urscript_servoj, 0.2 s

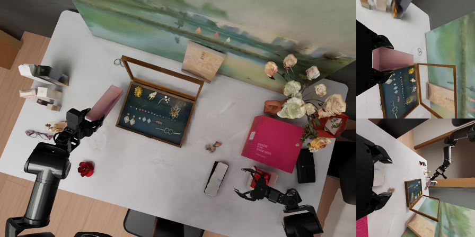R joints -5 -62 48 -93 -35 -19 53, 301 -173 179, -1 92 -39, 100 -2 -7, 85. L joints 44 41 35 -112 41 42 -16, 338 514 173, 69 -6 -72, -7 -100 1, 64. Camera 393 138 1171, 6 3 -100, 36 -93 0
servoj([-0.0956, -1.0854, 0.8439, -1.6195, -0.6061, -0.3399, 0.9321]) # right
rq_move(53) # right
servoj([0.7680, 0.7241, 0.6135, -1.9622, 0.7121, 0.7284, -0.2846]) # left
rq_move(104) # left

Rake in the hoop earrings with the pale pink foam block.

servoj([-0.0942, -1.0899, 0.8400, -1.6058, -0.6139, -0.3520, 0.9417]) # right
rq_move(50) # right
servoj([0.6063, 0.8100, 0.5432, -1.8685, 0.7611, 0.8544, -0.2285]) # left
rq_move(199) # left
